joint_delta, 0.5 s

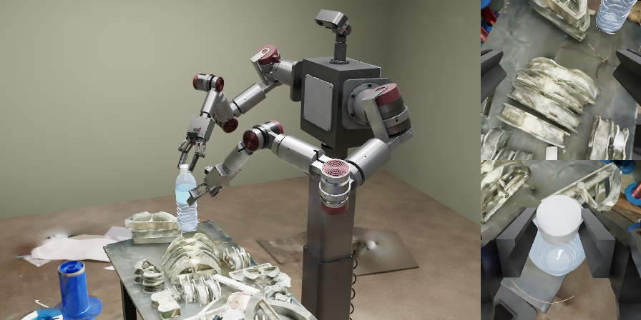R joints 146 -77 -99 -94 33 106 0, 491 -140 259, 49 38 -78, 62 -79 0, 33. L joints 22 55 -28 -88 -75 57 4, 518 146 253, 28 -62 -73, -91 -42 0, 81. Camera 938 1679 966, -32 -88 -34, -94 34 0

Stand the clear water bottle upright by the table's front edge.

R545417454477445550572467 L500500500500500500500502
